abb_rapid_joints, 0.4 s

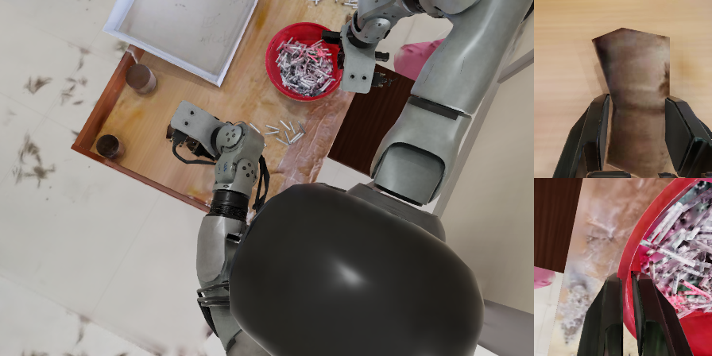R joints -4 -117 48 -2 -3 -31 19, 127 -349 63, 6 5 -100, 93 37 8, 5. L joints -70 -9 -70 40 -92 5 72, 322 -101 26, 68 2 -73, 2 -100 -1, 36. Camera 106 4 704, 7 -14 -99, -88 -47 0
T_ROB_R: MoveAbsJ [-4.4,-116.5,48.5,-1.8,-3.2,-30.7,18.7], vmax, fine, tool0;
T_ROB_R: g_MoveTo 5.0;
T_ROB_L: MoveAbsJ [-70.3,-9.2,-70.0,39.6,-92.0,5.2,72.3], vmax, fine, tool0;
T_ROB_L: g_MoveTo 35.6;

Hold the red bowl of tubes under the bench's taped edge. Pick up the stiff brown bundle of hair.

T_ROB_R: MoveAbsJ [-2.5,-116.3,53.2,11.0,-7.4,-41.5,10.1], vmax, fine, tool0;
T_ROB_R: g_MoveTo 0.0;
T_ROB_L: MoveAbsJ [-69.9,-2.1,-71.3,25.1,-92.7,12.7,72.1], vmax, fine, tool0;
T_ROB_L: g_MoveTo 0.0;
